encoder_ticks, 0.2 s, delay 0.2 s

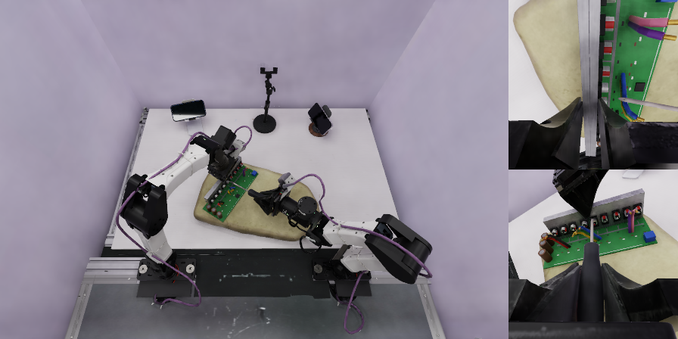R joints 48 75 14 56 -5 16, 223 -21 141, 61 79 -7, 75 -60 -27, 24. L joints -31 102 82 -53 0 2, 314 120 111, 27 -14 -95, -53 -85 -2, 17. Camera -157 3 970, 51 0 -86, 0 -100 0
2596,2897,2210,2683,1994,2224,24,1696,3209,2982,1448,2045,2069,17

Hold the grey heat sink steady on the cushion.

2567,2902,2198,2665,1977,2431,0,1687,3234,2966,1418,2065,2065,0
